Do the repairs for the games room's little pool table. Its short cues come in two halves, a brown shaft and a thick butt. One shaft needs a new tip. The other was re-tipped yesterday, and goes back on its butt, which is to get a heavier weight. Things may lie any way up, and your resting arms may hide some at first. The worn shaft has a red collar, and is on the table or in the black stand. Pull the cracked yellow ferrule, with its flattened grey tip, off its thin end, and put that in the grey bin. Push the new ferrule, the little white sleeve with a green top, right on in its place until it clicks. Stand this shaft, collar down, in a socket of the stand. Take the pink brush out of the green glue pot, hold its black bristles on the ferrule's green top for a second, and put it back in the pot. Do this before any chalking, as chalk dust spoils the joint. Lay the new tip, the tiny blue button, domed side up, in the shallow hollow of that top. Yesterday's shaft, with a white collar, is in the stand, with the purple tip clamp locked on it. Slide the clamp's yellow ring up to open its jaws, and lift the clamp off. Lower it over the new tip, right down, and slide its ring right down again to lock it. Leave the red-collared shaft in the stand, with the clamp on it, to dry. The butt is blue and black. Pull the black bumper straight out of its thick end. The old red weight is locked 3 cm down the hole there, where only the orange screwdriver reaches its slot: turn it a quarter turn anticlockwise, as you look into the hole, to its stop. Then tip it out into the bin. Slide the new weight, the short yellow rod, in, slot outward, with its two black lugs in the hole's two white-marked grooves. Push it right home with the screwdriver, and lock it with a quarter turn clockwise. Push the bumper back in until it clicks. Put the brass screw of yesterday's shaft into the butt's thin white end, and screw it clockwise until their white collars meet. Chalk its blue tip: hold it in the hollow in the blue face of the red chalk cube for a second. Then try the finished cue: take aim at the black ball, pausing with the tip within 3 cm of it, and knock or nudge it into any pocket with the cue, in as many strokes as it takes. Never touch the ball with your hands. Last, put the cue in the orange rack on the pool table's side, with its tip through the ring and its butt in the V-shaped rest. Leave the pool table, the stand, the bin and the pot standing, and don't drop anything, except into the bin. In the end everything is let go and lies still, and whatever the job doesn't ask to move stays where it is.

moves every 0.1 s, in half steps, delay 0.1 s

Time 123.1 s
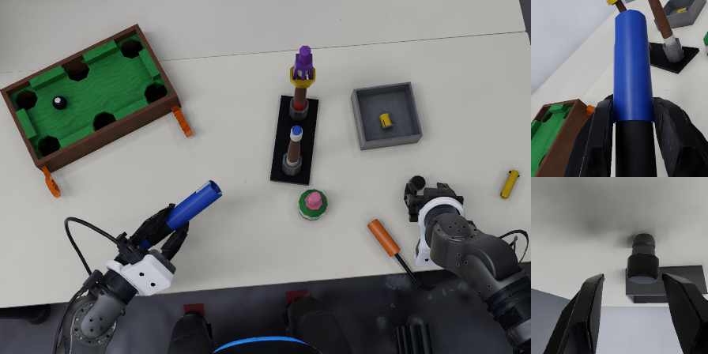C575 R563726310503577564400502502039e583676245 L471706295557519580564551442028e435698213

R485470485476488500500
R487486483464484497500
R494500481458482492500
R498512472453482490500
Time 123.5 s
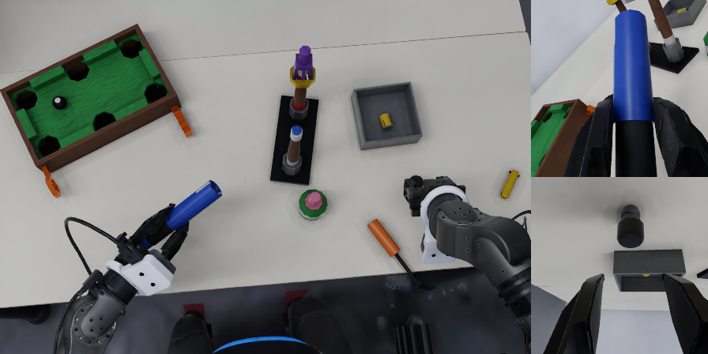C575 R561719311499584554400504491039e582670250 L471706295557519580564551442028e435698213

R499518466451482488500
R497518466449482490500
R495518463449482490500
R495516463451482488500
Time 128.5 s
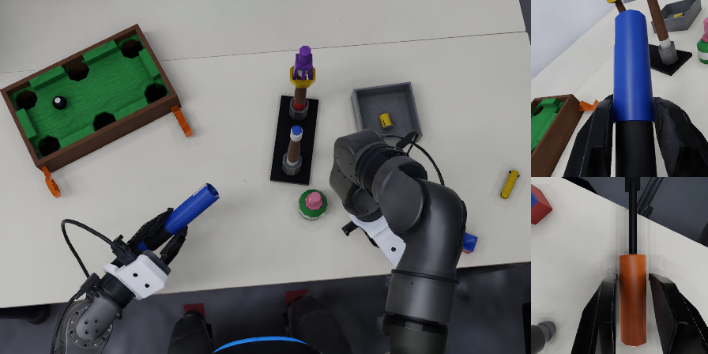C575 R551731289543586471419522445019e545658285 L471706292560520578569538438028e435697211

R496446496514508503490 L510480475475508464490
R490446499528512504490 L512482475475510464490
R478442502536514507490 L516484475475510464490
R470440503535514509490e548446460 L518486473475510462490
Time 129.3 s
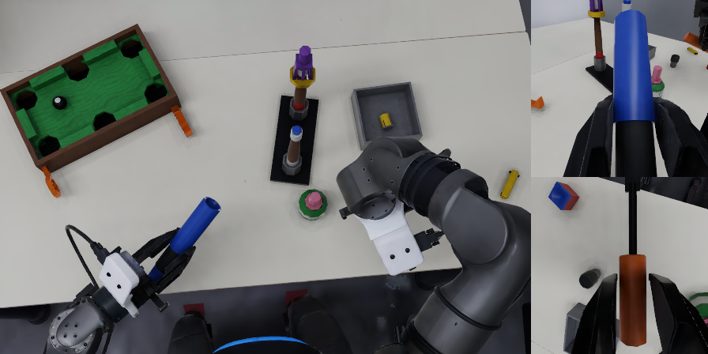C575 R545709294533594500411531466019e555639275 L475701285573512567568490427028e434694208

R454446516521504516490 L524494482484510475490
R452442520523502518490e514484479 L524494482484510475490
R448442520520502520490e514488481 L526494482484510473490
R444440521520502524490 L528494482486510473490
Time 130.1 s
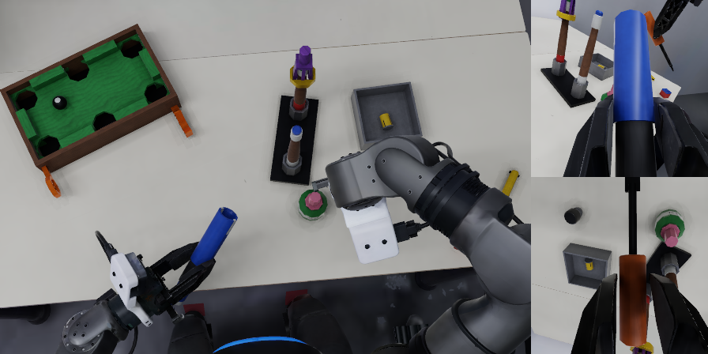C575 R530690302511597522404516477019e557633268 L484699280581498558553460425028e436696208

R442444521511500533490 L519498490491508483490e496498506
R436442521511500539490 L510500495495504492490
R448454516509500531490 L504498498
R449456514507500533490
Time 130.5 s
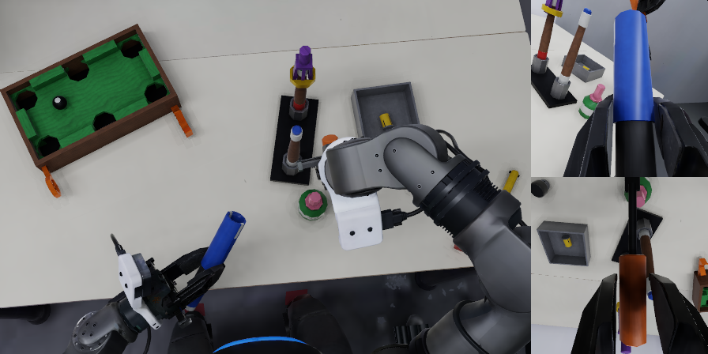C575 R521682305495596528402501479020e557632267 L486699279582495556548454425028e436696208

R445454513507502539490
R441452513506504547490
R443458509504506547490
R459470507503502532490
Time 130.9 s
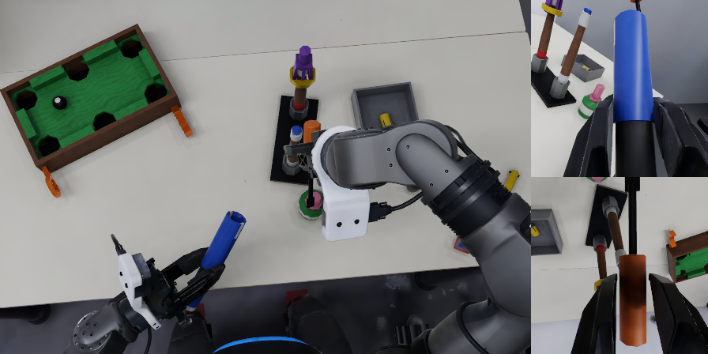C575 R514676308475592531404479482020e559632266 L486699279583495556548453426028e436696208

R462476501501502534490e516516501
R462480499499502536490
R466480497501502530490
R466480495502502528490
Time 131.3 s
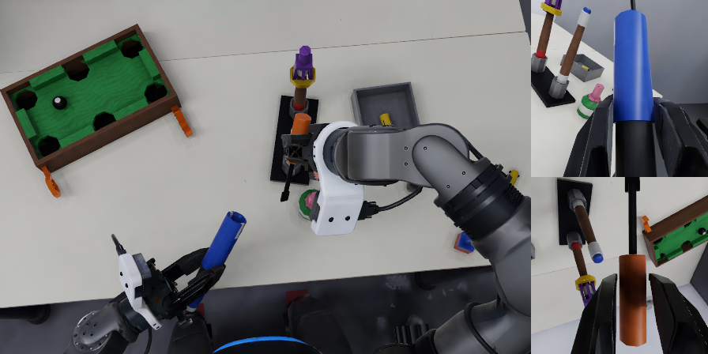C575 R509674308460586532408462486020e562635266 L486699279583495556547453426028e436696208

R468486493501504530490
R470488493499504530490
R473492490500504528490
R475494490499504530490
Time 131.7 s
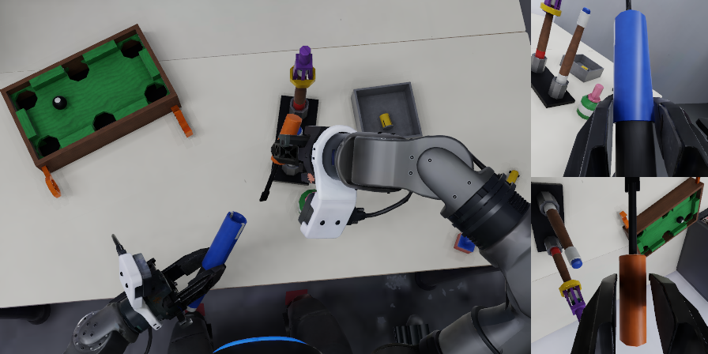C575 R506674308448579533415448490020e565636265 L486699279583495556547453425028e436696208

R475496488501504530490
R479494490502502522490
R485492493503500512490
R490490497
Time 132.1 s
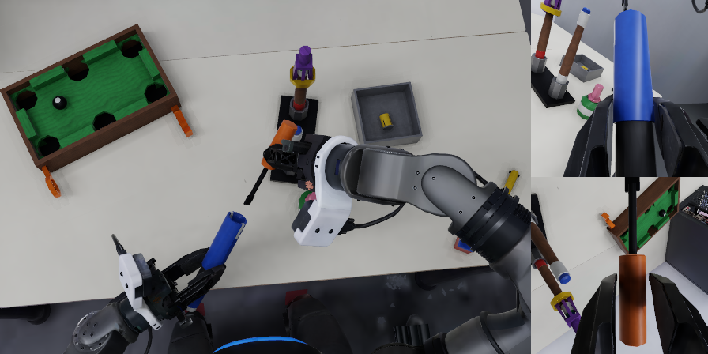C575 R503674306440572534422438493020e567638263 L486699279583495556547453425028e436696208

R492492497
R492492497
R492492497
R494492499
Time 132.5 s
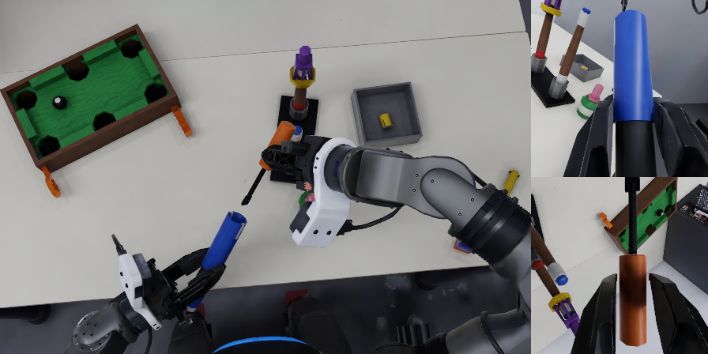C575 R503674306439571535423437492020e568638263 L486699279583495556547453425028e436696208

R496494498
hold
hold
hold
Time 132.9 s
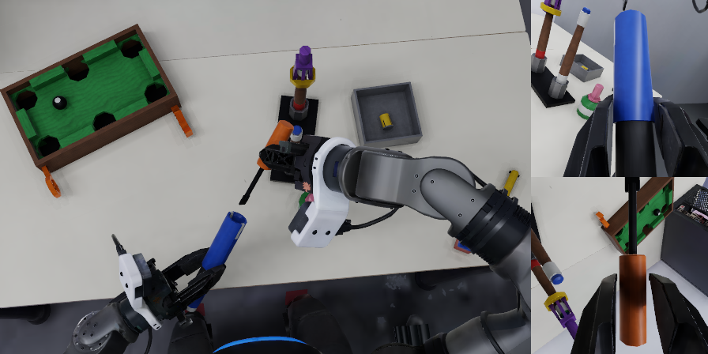C575 R502673306438570535423437492020e567638263 L486699279583495556547453425028e436696208

hold
R497508490491506491490
R492516481482512480490
R493514485485512485490
R499510492491506493490
R499512492
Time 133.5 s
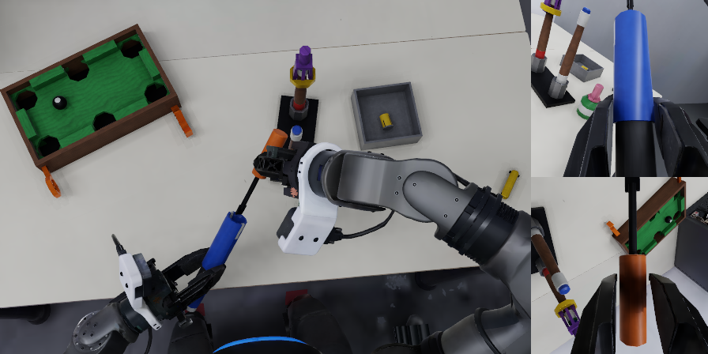C575 R501675303446577532418443500020e565636264 L486699279583495556547453425028e436696208

R493516485
R490522481
R488522481
R489520483
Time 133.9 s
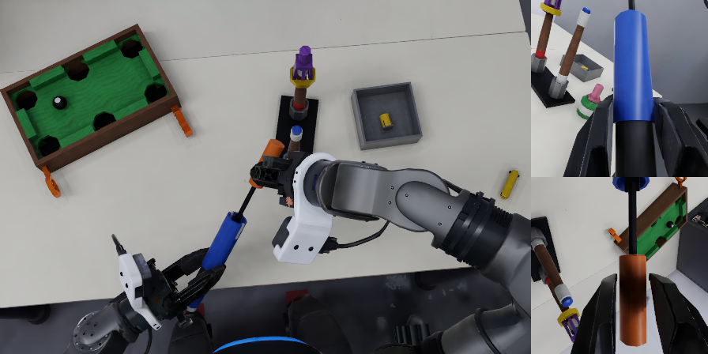C575 R499678300445578531418442500020e565636264 L486699279583495556547453425028e436696208

R491518487
R493516489
R497510494
R497510494
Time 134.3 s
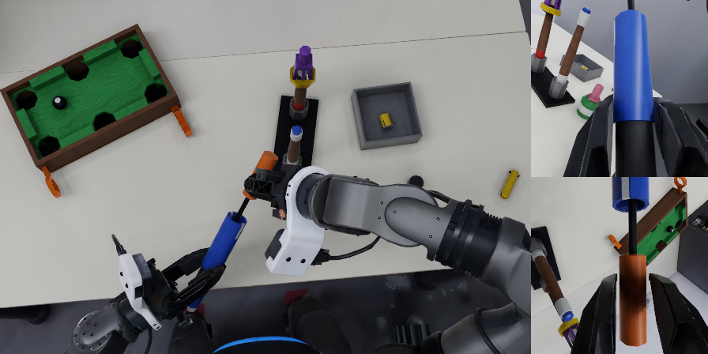C575 R498680298445578532418442501020e565636264 L486699279583495556547453425028e436696208

R495510492
R493512491
R495512492
R497510494
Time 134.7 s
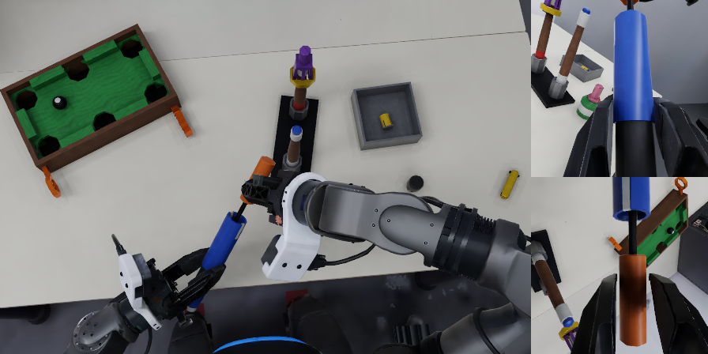C575 R497681297445578532418442501020e564636264 L486699279583494556547453425028e436696208

R498506498
R500504498
R500504498
R500504496
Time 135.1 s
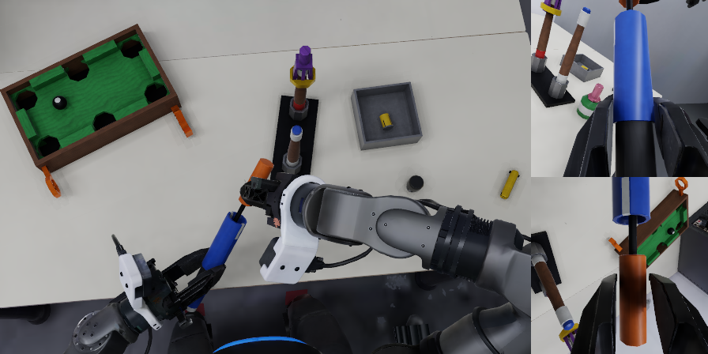C575 R497682297446577532418442501020e564635265 L486699279583495556547453426028e436696208

R500504498
R500504498
hold
hold
hold
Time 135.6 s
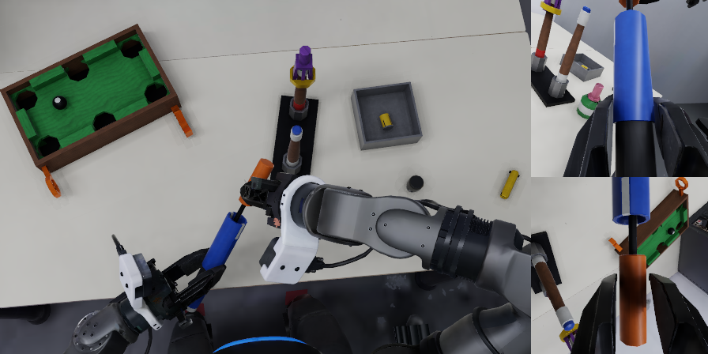C575 R497682297446577532418442501020e565636264 L486699279583495556547453426028e435696209

R500502498507490509490 L500500500495508492490
R500502498514480519490 L500498500489518483490
R498502496518472528490 L500498498484524475490
R498500496520470530490 L500498498482524472490
R498500496522470530490 L500498496482524470490
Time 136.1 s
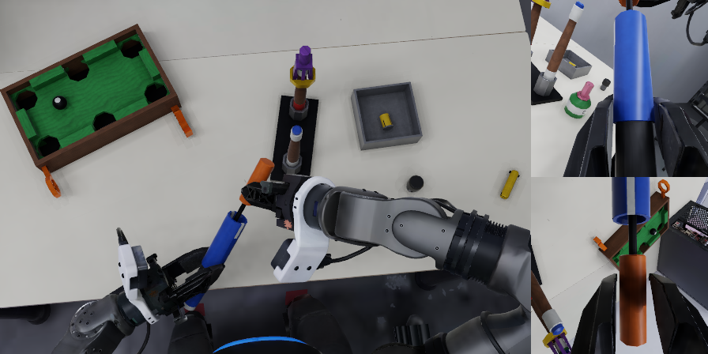C575 R497682297431565532429431486020e569640263 L486699279588489547533443425028e434697213

R498500496522468530490 L500498496482524472490
R496500496522468530490 L500496496482524472490
R498498496522470530490 L500496496482524472490
R498498496522470530490 L500496496480524470490
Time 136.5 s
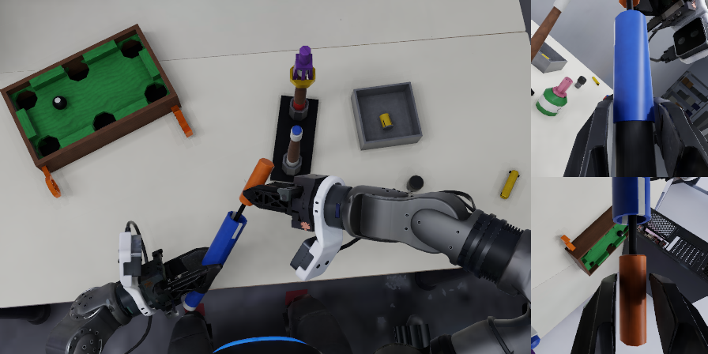C575 R497682297415547525447423465020e572645262 L486699279591480536514432428028e433698219

R498498496522470530490 L500496496480524470490
R498496496522468530490 L500496498482524470490
R498496498524470530490 L500496500482524470490
R498496498524470530490 L500496500482524472490
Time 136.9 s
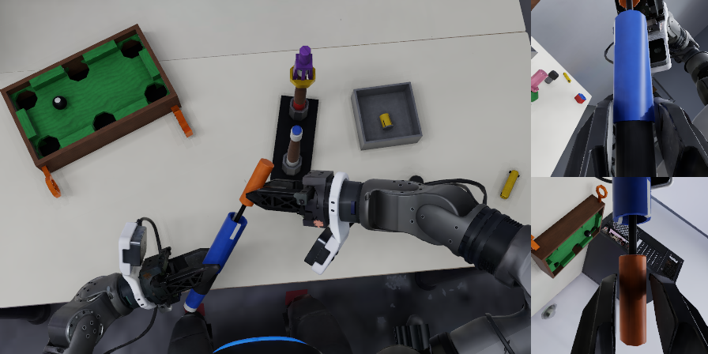C575 R497682297405528514469420449020e572649265 L486699278591468525492425435028e433700224

R498496498524470530490 L498496498480524472490
R498496498523470532490 L498494498480524472490
R498494500523472532490 L498494500480524470490
R498494500516482521490 L500494502488516479490
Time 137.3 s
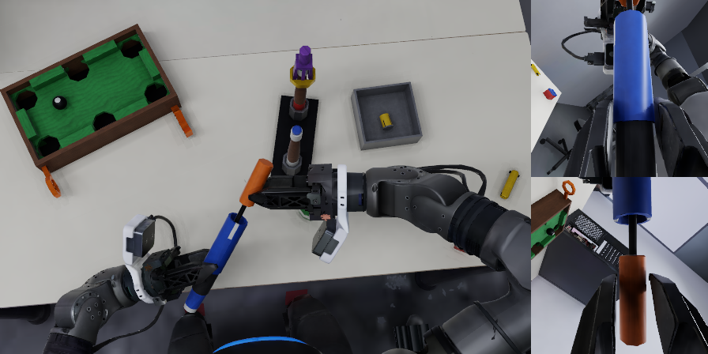C575 R497683297400508499495423436020e570652269 L486699278589457517472421446028e434701229

R498494500511492509490 L500494502495508488490
R498494498506496503490 L498492502499502494490
R498494500 L498494504
R498494500 L498492504
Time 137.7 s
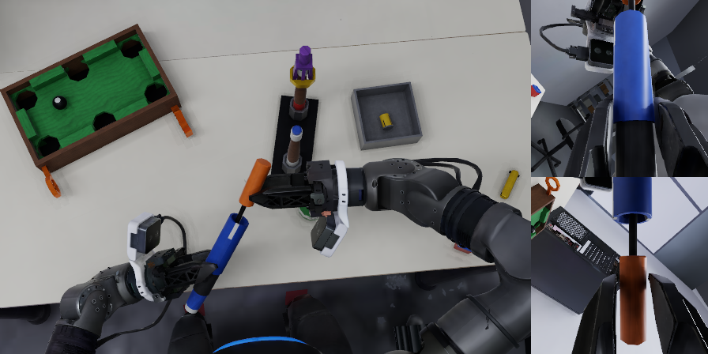C575 R496682296400504495500425433019e569654271 L487699277588454515467420449028e434702231

R498494500 L498492504
R500496498 L498494504
L498496504
L498496502
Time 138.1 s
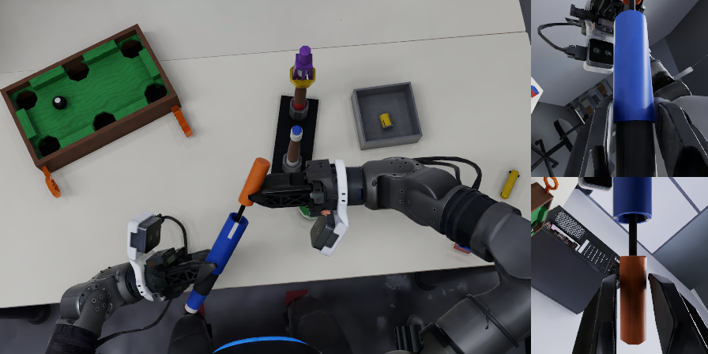C575 R496682297400504495500426433019e569654271 L487698278587454515466420450028e434702232

L498498502
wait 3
R500502500489510491490
R500504500482520480490
R507494513479520482490
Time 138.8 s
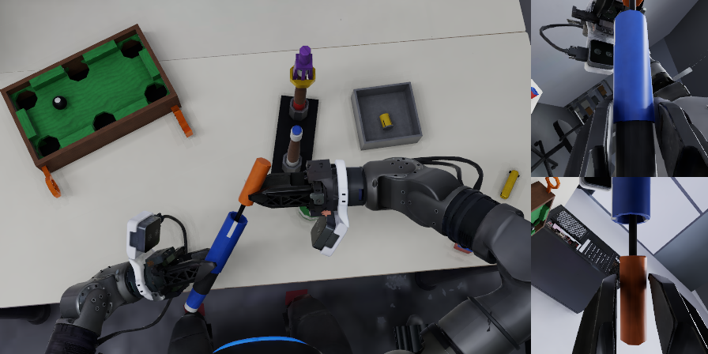C575 R496681296400509499494425434019e570653270 L486698278587453515466421450028e435702232

R516484523483514488490
R525472538490508495490
R532462551494508499490 L500504500
R532458553496514502490 L502506498
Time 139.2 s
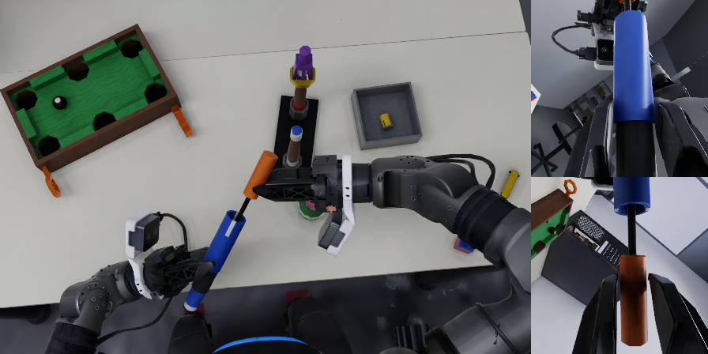C575 R499678300401516502486421440019e571649268 L486697278586452515465422448028e435702232

R528460553498520502490 L502506498
R522470544494532501490 L502504496
R521482540492542501490 L500504496
R522494530486548501490 L500502498
